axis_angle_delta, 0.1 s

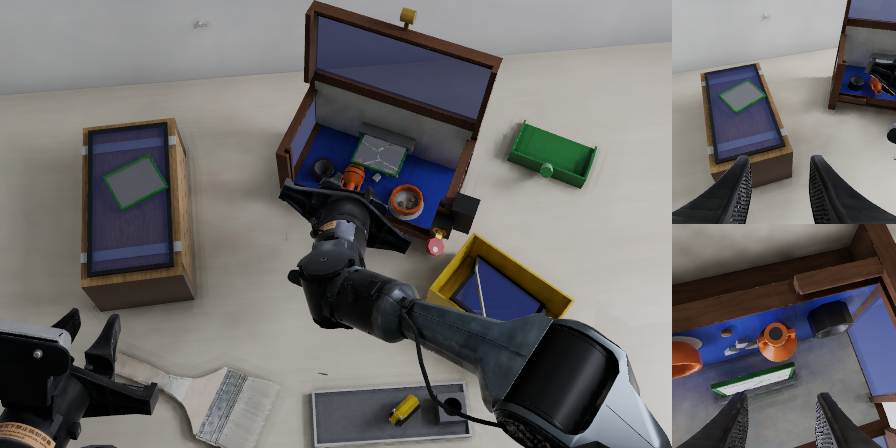R 462 -44 113, 80 -20 -57, 43 86 29, 36. L 258 227 281, 85 -23 -47, -28 -96 -3, 32. Camera 4 33 950, 44 -6 -89, -13 -99 0

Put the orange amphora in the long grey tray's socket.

right position: 0.4 -0.3 -0.9; rotation: -0.99 -0.06 0.10 5.1; gripper: 3.7
left gripper: 3.3
